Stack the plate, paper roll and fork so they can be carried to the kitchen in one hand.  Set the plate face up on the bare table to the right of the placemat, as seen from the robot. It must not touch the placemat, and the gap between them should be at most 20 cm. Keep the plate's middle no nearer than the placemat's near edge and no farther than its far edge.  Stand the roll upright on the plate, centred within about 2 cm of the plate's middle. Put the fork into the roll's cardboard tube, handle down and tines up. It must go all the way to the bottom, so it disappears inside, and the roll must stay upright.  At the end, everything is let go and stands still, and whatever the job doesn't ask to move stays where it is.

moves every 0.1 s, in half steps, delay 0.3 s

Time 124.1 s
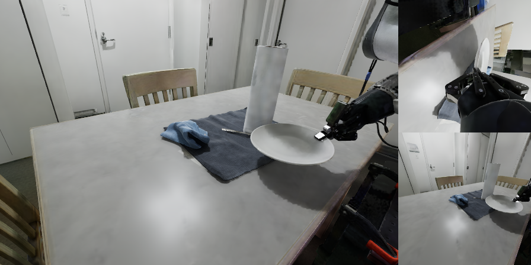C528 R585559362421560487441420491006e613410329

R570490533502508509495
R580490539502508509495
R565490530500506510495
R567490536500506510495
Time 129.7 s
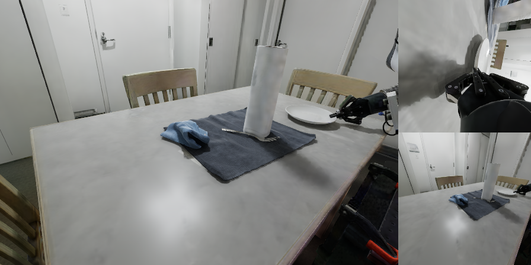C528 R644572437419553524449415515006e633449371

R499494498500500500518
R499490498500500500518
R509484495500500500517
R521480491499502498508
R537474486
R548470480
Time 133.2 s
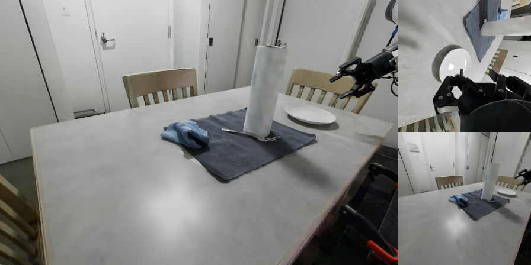C528 R628541429431570519429429503082e621417344

R397404490515472465500
R398410497512470464500
R396414501512470464500
R402426502509470467500
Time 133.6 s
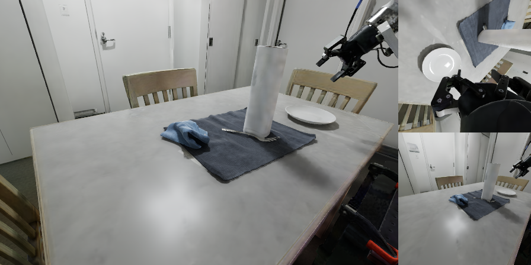C528 R612527426446583515416447488088e627405322

R412436502508472468500
R430448505506478472500
R434452501503478472500
R432454495500478472500
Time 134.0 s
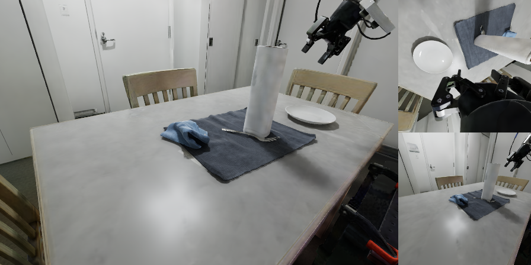C528 R596516425459591511411464471088e634403313

R434458488498478471500
R431458481496478473500
R430460474495478471500
R431460468495478471500
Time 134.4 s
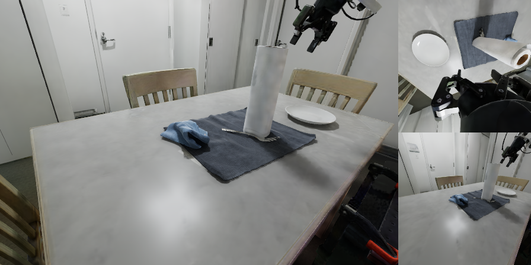C528 R584509423471595510412477459088e634402311

R432464460493478472500
R433468454493478472500
R438472452493480472500
R454478462494484477500
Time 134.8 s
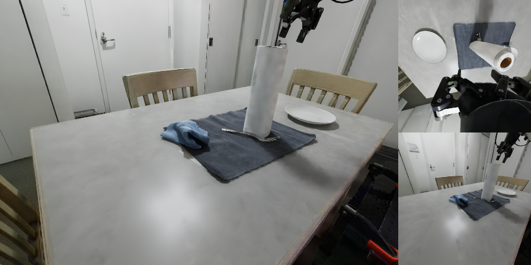C528 R573504418482598506415488449088e631402310

R462482469495490481500
R470486473493494485500
R476488476494496487500
R478490479496496488500
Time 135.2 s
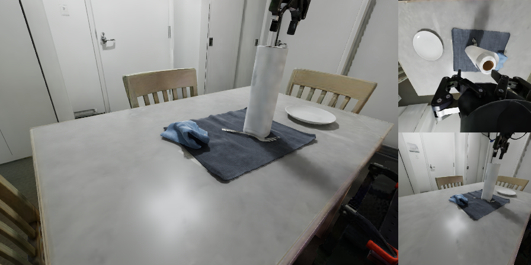C528 R562500410491600504420495440088e629402310

R481492482496496488500
R486492486497498490500
R488492489495498491500
R491492489495498491500
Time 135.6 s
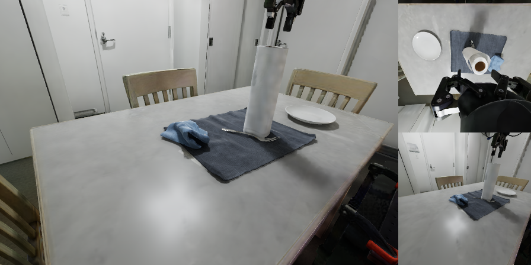C528 R558498406495600502422497438088e628402309

R491492489495498491500
R488492489497498490500
R491494492498500491500
R495496497497500493500
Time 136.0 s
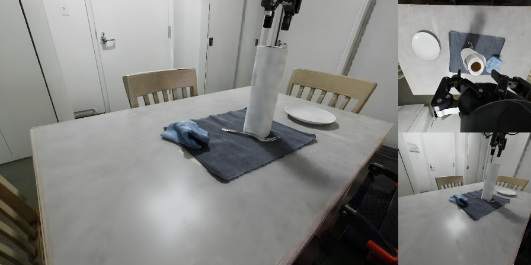C528 R556498403496600502423498437088e628402309

R500496500497500493500
R504496502497500493500
R504496502497500493500
R502496503497500493500
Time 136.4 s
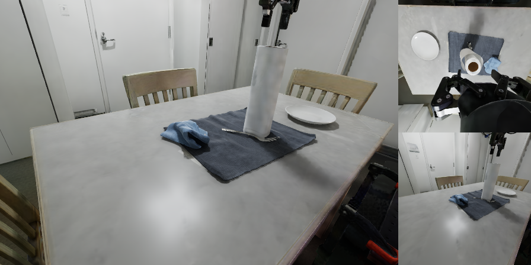C528 R554497402497600502423499436088e628402309

R501498504498500494500
R499500506
R498504507
R499506506
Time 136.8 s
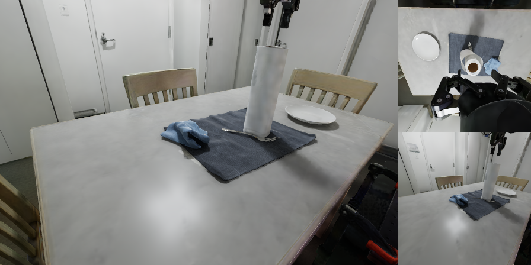C528 R555497401498600501423499436088e628402309

R501504504
hold
hold
hold
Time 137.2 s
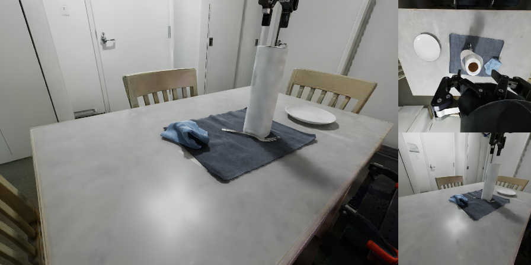C528 R554497402500600500423500436088e626402310

hold
hold
hold
hold
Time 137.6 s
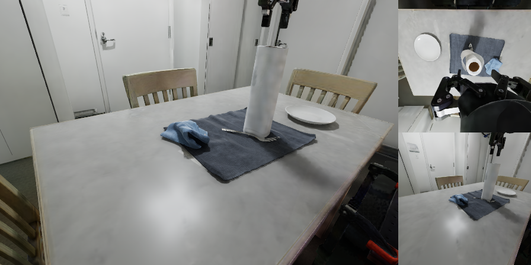C528 R554497402501600500423501436088e625402310

R499526498
R500548500
R498566501
R497560502
R495558504
R493550503
R493546503
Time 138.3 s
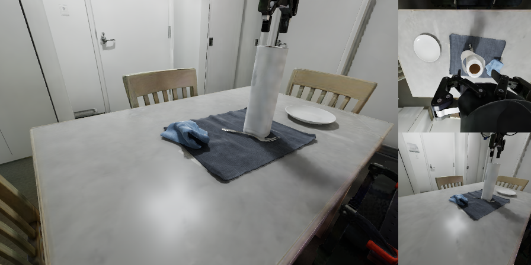C528 R555501402502600500423501436088e624402310

R493542503501500507500
R494538502501500507500
R494536502499500506500
R493534501499500506500
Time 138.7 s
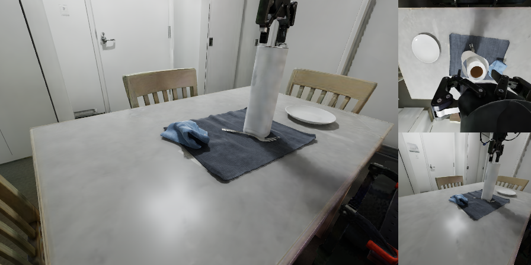C528 R555507402503600500423502436088e622403312

R491532502499498506500
R491532502501498507500
R491526502501498507500
R493520501501498507500
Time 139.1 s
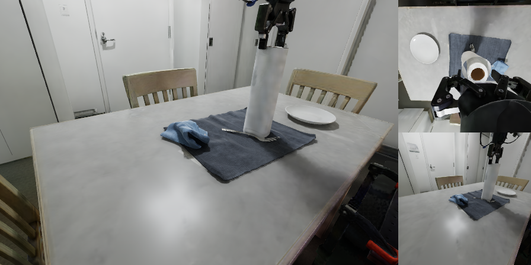C528 R555511402503600500423502437088e621403312

R493514501501498507500
R493512501499498508500
R493512501499498508500
R494512502499498506500
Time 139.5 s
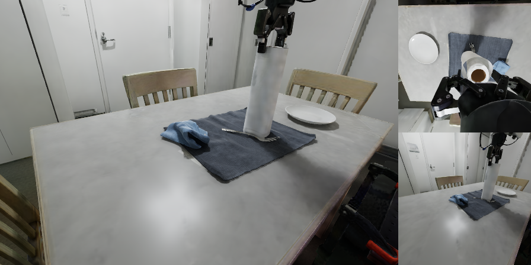C528 R555513402503600500423503437088e620403313

R497510502
R500508503
R500504503
hold
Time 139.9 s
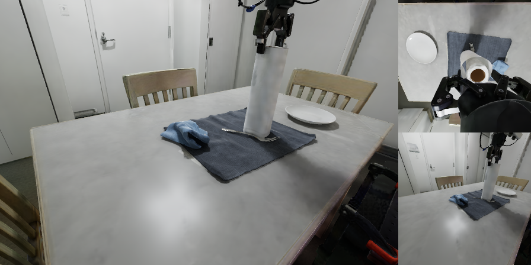C528 R554514402501600500423501437088e620403313

hold
hold
hold
hold
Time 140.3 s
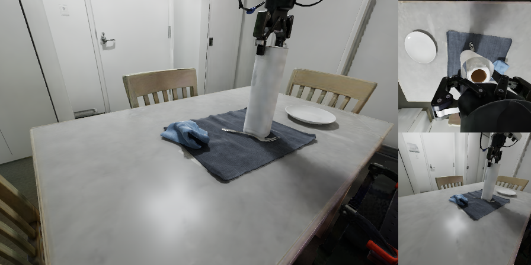C528 R554515403500600500423500436088e620403313

R499498498500500500460
R499498498500500500460
R499498498500500500460
R499498498500500500460
R499498498500500500460
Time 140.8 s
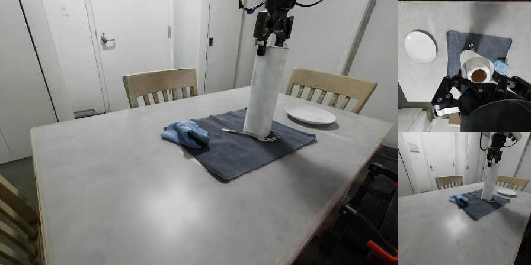C528 R555515403500600500423500436081e620403313

R499498498500500500460
R499498498500500500460
R499498498500500500460
hold
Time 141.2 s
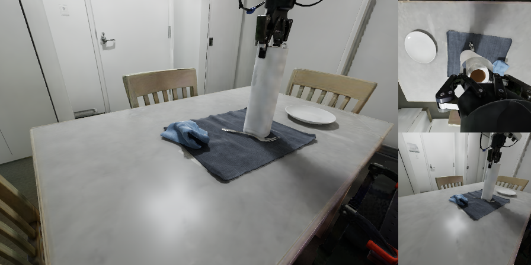C528 R554515403500600500423500436062e620403313

hold
hold
hold
hold
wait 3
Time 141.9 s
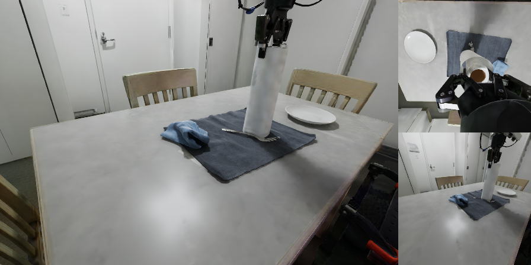C528 R554514402500600500423500436062e620403313

R508456504
R513414507500504500490
R538404518500508500490
R562410530500512500490
R577432536500514497490
R589460541499516496490
R593480543501518494490
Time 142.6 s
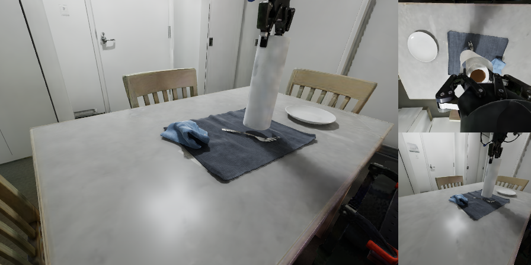C528 R555506404498600500422499437062e623403312

R592492544501516494490
R593494546501516494490
R593494546501516494490
R593492549501516494490
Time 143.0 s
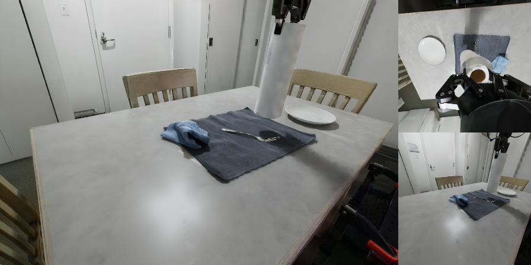C528 R567499410497600500417498444062e628402311

R593492549501516494490
R594492550499516493490
R592494552498516494490
R592496554498516494490
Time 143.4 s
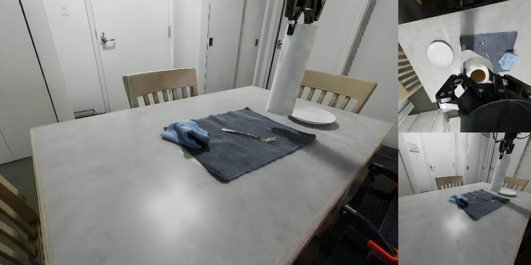C528 R579499417497600501412498453062e630402311

R591500556498516494490
R588502555498516494490
R587502554496516495490
R587502554496516495490
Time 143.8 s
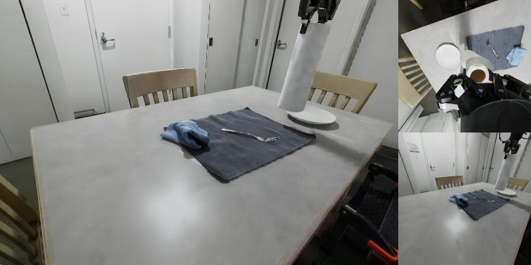C528 R593498424497600501408498462062e631402312

R584500553496514495490
R587502554496514495490
R584504553496512495490
R580506549496510495490
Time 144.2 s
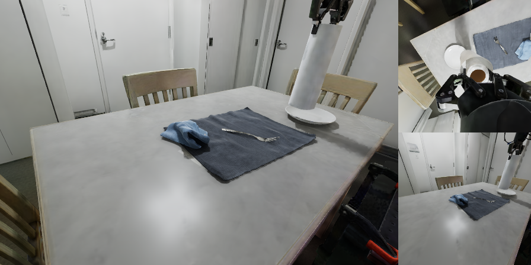C528 R606497431498600502404499471062e630403315

R562506540496508495490
R544520529495504497490
R529530523
R521536519
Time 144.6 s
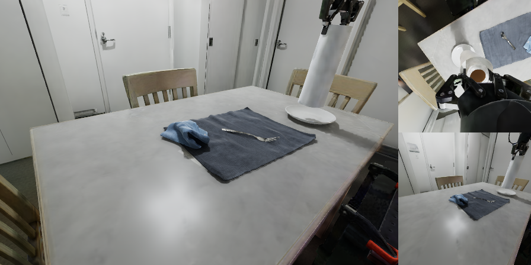C528 R618497437499600502403499478062e627404319

R519536518
R518532519499500496490
R516526520
R516524520
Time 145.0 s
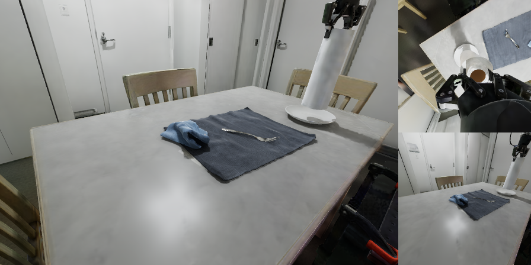C528 R622500439499600500402499480062e625405322

R517524517
R517524517
R515522516
R511518514
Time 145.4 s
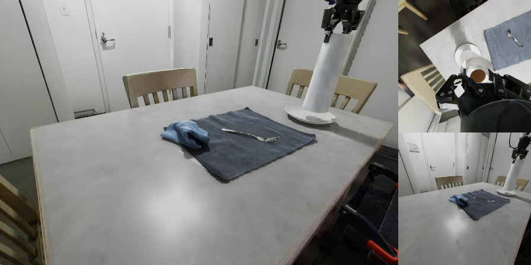C528 R623504440500600500402500480062e623406324

R509514511
R507510509
R507508509
R506508508
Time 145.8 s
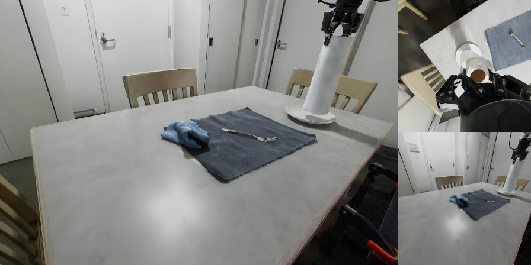C528 R625505441500600500402500480062e622407325

R503506507
R499504506
R498500504
R497498502
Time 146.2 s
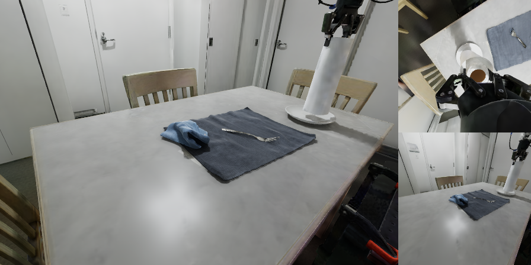C528 R626506441500600500402500480062e622407326

R497496502
hold
hold
hold
